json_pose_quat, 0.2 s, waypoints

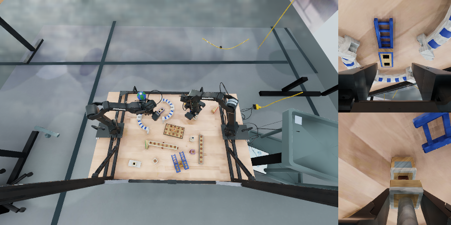R 131 -194 63, -24 -23 -94, 70 -71 0, 31. L 159 159 77, 37 -33 -87, 67 74 0, 54. Camera -290 22 1046, 41 1 -91, 2 -100 0
{"right": {"position": [0.131, -0.194, 0.063], "rotation": [0.064, 0.911, 0.376, -0.158], "gripper": 0.031}, "left": {"position": [0.159, 0.159, 0.077], "rotation": [0.242, 0.347, 0.902, -0.092], "gripper": 0.054}}

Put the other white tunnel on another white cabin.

{"right": {"position": [0.130, -0.194, 0.059], "rotation": [0.063, 0.911, 0.375, -0.161], "gripper": 0.000}}
